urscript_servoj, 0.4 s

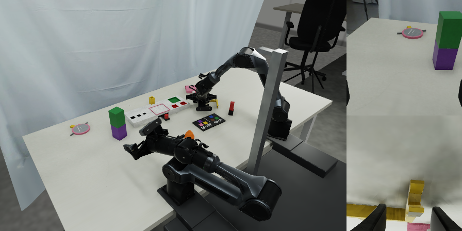R joints 1 125 -68 -68 41 -60, 440 -205 16, 53 -45 -72, 63 78 -3, 39. L joints 13 2 0 -1 21 0, 170 333 160, 91 30 -28, 31 -95 1, 100. Camera -481 634 722, 69 -48 -54, -58 -82 0
servoj([0.0216, 2.1863, -1.1879, -1.1884, 0.7163, -1.0462]) # right
rq_move(156) # right
servoj([0.2303, 0.0327, -0.0033, -0.0125, 0.3601, 0.0036]) # left
rq_move(0) # left

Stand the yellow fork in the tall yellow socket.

servoj([0.0087, 2.1909, -1.1870, -1.2009, 0.6912, -1.0278]) # right
rq_move(157) # right
